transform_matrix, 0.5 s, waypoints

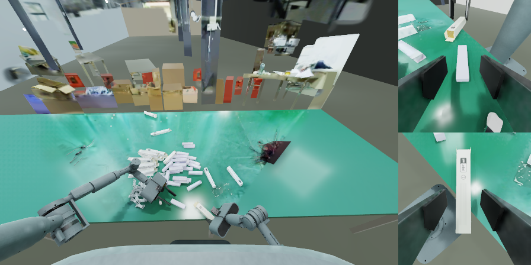R 315 -64 44, 32 38 -86, 76 -64 0, 57. L 407 179 41, -36 -79 -50, -91 42 0, 54. Base. Camera 71 1 880, 76 0 -65, 0 -100 -1
right matrix: 0.558 0.765 0.323 0.315 0.661 -0.644 0.384 -0.064 0.502 -0.001 -0.865 0.044; gripper: 0.057
left matrix: -0.207 -0.908 -0.363 0.407 -0.453 0.418 -0.787 0.179 0.867 0.001 -0.498 0.041; gripper: 0.054
base: 0.000 0.000 0.000

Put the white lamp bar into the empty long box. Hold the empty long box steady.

right matrix: 0.557 0.766 0.321 0.315 0.663 -0.643 0.384 -0.063 0.501 -0.001 -0.866 0.026; gripper: 0.049
left matrix: -0.206 -0.909 -0.363 0.406 -0.454 0.417 -0.787 0.178 0.867 0.002 -0.498 0.021; gripper: 0.043
